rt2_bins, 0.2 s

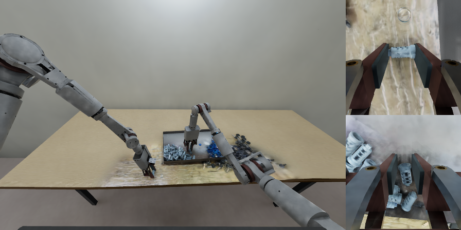R 622 -113 23, 0 1 -100, 22 -98 -1, 19. L 456 113 21, -3 -24 -97, -99 11 0, 33. Base. Head 0 36. Camera 109 0 679, 81 0 -59, 0 -100 0

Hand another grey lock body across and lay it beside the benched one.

0 126 128 128 128 128 129 163 128 128 127 128 128 128 255 128 128 128 128 128
